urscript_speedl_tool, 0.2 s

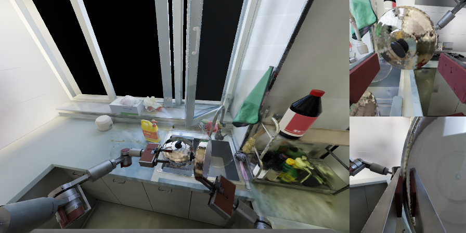R 115 585 285, -81 -27 52, 53 6 85, 6. L -54 590 425, 98 -8 -20, -20 -4 -98, 70. Base. Camera 1034, -2 58 82, 100 3 0

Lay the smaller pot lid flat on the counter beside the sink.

speedl(in_tool([0.023, -0.033, 0.010, 0.15, 0.05, 0.00]), a=5) # right
rq_move(255) # right
speedl(in_tool([-0.005, 0.007, 0.012, -0.06, 0.05, 0.01]), a=5) # left
rq_move(42) # left
set_base([0.000, 0.000, 0.00])
